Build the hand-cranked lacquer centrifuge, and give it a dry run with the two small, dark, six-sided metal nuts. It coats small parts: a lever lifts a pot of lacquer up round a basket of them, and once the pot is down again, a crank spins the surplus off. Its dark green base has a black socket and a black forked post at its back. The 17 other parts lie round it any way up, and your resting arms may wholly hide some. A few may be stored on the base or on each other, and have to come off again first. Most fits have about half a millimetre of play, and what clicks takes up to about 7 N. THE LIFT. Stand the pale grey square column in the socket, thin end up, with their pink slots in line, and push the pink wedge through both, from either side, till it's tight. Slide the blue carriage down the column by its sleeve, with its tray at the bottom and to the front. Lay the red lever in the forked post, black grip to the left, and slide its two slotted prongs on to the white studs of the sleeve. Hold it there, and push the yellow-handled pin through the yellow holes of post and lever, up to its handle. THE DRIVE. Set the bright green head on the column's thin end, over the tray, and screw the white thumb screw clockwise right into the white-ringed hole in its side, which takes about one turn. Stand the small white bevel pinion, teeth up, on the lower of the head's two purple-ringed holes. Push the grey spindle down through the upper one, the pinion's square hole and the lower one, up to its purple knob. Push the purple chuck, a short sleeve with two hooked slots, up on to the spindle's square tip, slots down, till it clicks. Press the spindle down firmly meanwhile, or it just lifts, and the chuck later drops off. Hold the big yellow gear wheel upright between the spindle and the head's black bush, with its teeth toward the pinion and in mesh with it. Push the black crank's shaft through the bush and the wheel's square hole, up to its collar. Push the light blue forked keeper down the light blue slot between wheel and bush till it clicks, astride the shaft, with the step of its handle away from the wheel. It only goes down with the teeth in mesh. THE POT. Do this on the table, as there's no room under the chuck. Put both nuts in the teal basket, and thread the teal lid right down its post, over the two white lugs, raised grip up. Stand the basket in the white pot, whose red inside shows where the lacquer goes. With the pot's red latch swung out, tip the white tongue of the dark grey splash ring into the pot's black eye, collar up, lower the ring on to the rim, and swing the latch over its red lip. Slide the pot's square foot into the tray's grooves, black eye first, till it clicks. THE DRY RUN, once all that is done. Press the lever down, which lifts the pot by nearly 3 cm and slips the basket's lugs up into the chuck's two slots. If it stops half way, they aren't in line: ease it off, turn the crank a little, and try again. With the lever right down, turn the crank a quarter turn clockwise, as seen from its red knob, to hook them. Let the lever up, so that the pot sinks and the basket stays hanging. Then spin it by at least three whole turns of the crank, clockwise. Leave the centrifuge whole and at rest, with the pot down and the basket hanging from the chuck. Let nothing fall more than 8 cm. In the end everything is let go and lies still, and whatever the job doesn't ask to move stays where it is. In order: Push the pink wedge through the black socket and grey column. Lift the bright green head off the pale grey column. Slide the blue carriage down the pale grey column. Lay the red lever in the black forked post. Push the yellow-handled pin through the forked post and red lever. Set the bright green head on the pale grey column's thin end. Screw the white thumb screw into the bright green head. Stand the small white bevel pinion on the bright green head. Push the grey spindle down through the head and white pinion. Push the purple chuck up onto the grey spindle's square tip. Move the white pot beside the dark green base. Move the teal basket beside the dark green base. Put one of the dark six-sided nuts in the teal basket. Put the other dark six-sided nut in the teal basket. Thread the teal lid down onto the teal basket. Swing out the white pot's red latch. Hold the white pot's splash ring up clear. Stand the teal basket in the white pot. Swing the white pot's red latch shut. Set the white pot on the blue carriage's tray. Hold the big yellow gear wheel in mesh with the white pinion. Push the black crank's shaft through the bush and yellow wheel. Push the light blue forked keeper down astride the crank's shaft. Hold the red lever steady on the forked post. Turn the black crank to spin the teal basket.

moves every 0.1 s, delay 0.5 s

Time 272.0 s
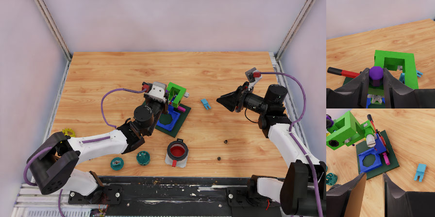C559 R551680373424517562563540566027 L500674378537498593593501463028

L500497500
L500497500
L500497500
L500497500
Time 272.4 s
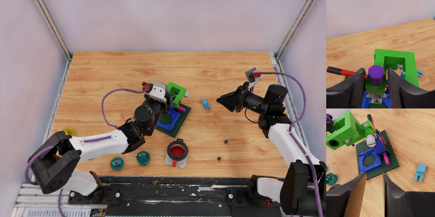C559 R551680373424517562563540566027 L501675378537499593593501463036

L500497500
L500497500
L500497500
L500497500
L500497500
L500498500
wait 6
